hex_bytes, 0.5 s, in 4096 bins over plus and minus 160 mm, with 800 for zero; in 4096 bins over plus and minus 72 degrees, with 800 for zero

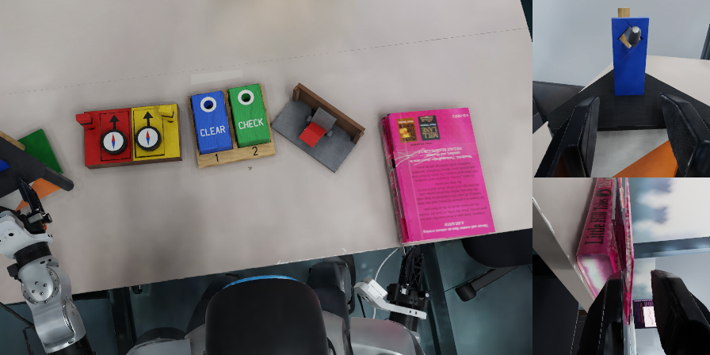R 258 877 70, 23 2 97, 11 -99 0, 18. L -403 757 162, -46 -2 89, 89 0 46, 43. Camera 921, 0 97 23, 100 0 0

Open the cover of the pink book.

8007F381B7F27FC7F7C3980D7FF6E68007FF8007AD
